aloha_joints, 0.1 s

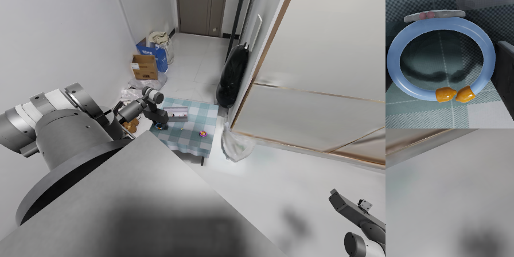R joints 111 -89 73 78 -11 -51 -157, 626 -405 140, 76 -2 -65, -3 -100 1, 86. L joints -89 -70 83 -91 -20 92 -14, 374 596 26, 0 0 -100, 35 -94 0, 59. Torso joints 377. Base. Head 42 56. Camera 129 52 792, 42 38 -83, 67 -74 0
[-1.545, -1.226, 1.455, -1.588, -0.348, 1.604, -0.253, 0.69, 1.942, -1.554, 1.274, 1.355, -0.186, -0.897, -2.740, 1.00, 0.377, 0.000, 0.000, 0.000, 0.734, 0.976]

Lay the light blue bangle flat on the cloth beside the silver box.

[-1.543, -1.226, 1.455, -1.586, -0.348, 1.595, -0.253, 0.55, 1.942, -1.554, 1.274, 1.355, -0.186, -0.897, -2.740, 1.00, 0.377, 0.000, 0.000, 0.000, 0.732, 0.976]
